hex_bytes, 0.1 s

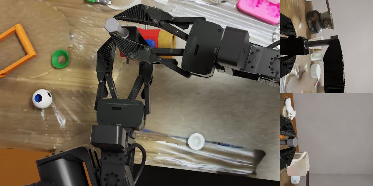R -217 703 169, -95 -5 30, 30 -1 95, 24. L -228 800 173, 4 10 99, 99 12 -6, 39. Camera 901, -25 96 9, 97 25 0

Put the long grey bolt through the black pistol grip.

7DD802800800800800FFF800800800800800800FFF
